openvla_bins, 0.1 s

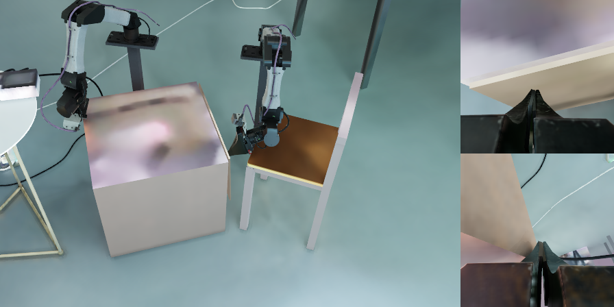R -618 -179 1994, -31 44 84, -95 -19 -25, 0. L -1 -5 1890, -94 33 11, -11 -59 80, 0. Camera 1802, 4 -68 -73

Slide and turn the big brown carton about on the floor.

128 128 128 128 128 128 0 128 128 128 129 128 128 0
